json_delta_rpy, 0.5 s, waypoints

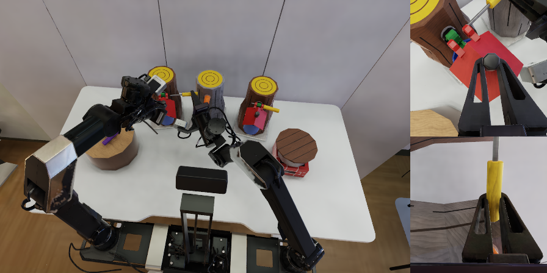R 457 73 198, 84 47 27, -25 -10 96, 12. L 362 161 242, 75 -31 -58, -49 -85 -18, 14. Camera -154 -17 865, 55 4 -83, 10 -99 3

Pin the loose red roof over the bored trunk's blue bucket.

{"right": {"position": {"x": 3.6, "y": 2.3, "z": 1.3}, "rotation": {"roll": 0.1, "pitch": -0.1, "yaw": 0.0}, "grip": 0.00}, "left": {"position": {"x": 5.7, "y": 2.0, "z": -6.6}, "rotation": {"roll": 0.2, "pitch": 0.2, "yaw": 0.3}, "grip": 0.00}}
